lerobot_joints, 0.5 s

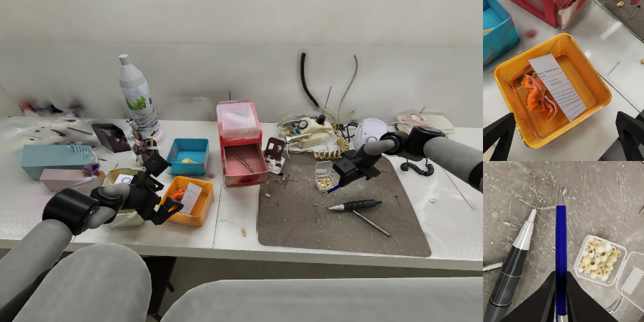R joints -33 41 -33 -66 -25 -33 -71, 524 -252 73, -6 32 -95, 87 49 11, 9. L joints 33 62 28 -138 31 39 -39, 439 251 129, 50 -50 -71, -71 -71 0, 89. Torso joints 696. Base. Camera 65 60 647, 70 0 -72, -1 -100 -1
{"right_j1.pos": -32.5, "right_j2.pos": 41.0, "right_j3.pos": -32.6, "right_j4.pos": -65.6, "right_j5.pos": -25.5, "right_j6.pos": -32.5, "right_j7.pos": -71.0, "right_grip.pos": 10, "left_j1.pos": 33.5, "left_j2.pos": 62.5, "left_j3.pos": 28.2, "left_j4.pos": -137.9, "left_j5.pos": 31.1, "left_j6.pos": 38.6, "left_j7.pos": -39.5, "left_grip.pos": 99, "t1.pos": 696.1, "forward.pos": 0.0, "left.pos": 0.0, "turn_left.pos": 0.0}

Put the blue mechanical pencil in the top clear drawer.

{"right_j1.pos": -38.1, "right_j2.pos": 51.5, "right_j3.pos": -45.0, "right_j4.pos": -94.4, "right_j5.pos": -10.7, "right_j6.pos": 9.0, "right_j7.pos": -70.7, "right_grip.pos": 0, "left_j1.pos": 33.5, "left_j2.pos": 62.5, "left_j3.pos": 28.2, "left_j4.pos": -137.9, "left_j5.pos": 31.1, "left_j6.pos": 38.6, "left_j7.pos": -39.5, "left_grip.pos": 99, "t1.pos": 696.1, "forward.pos": 0.0, "left.pos": 0.0, "turn_left.pos": 0.0}
